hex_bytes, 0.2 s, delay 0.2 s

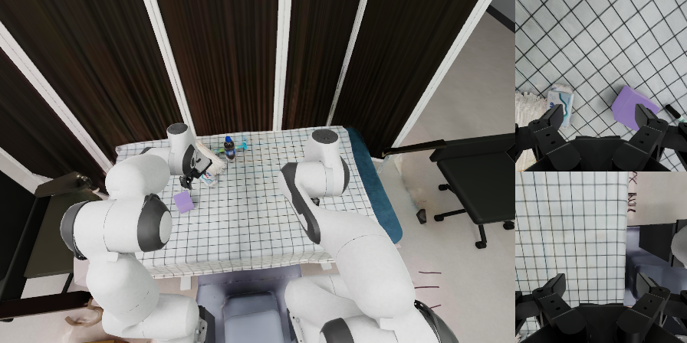R 163 866 483, -1 100 -2, 7 -2 -100, 85. L -289 1000 655, 0 100 0, -55 0 -83, 85. Camera 1167, -2 82 57, 100 2 0

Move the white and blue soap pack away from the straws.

80080080080080080000277C6E48CC8008038DB001
